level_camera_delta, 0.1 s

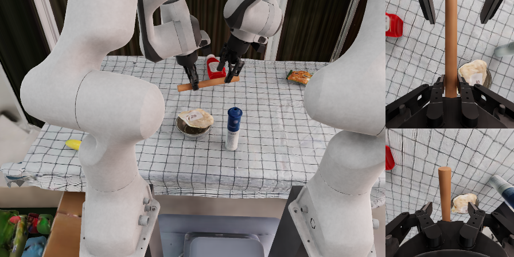R 111 716 1016, -35 93 -11, 29 -1 -96, 72. L 2 742 994, 20 98 5, 29 -1 -96, 23. Camera 903, 0 70 71, 100 0 0

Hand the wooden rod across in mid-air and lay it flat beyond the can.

R494510504501498501501 L495491491501498501477
